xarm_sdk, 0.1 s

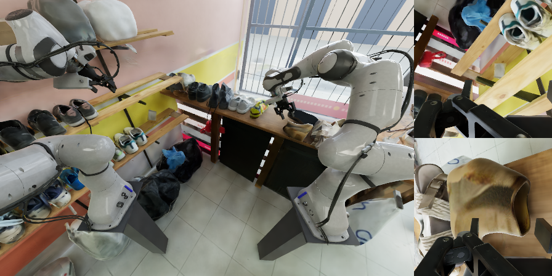R 565 -520 95, -50 -44 -75, 57 48 -66, 70. L 345 537 392, 47 0 -89, -1 100 -1, 89. Camera -313 -2 716, 72 5 -69, 5 -100 -2
right.set_servo_cartesian([564.8, -519.7, 95.1, -138.4, 0.9, 130.6])
right.set_gripper_position(671)
left.set_servo_cartesian([345.2, 536.8, 392.1, -179.5, 27.7, -179.2])
left.set_gripper_position(849)

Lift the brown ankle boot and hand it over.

right.set_servo_cartesian([566.1, -521.6, 95.3, -138.0, 1.2, 130.6])
right.set_gripper_position(679)
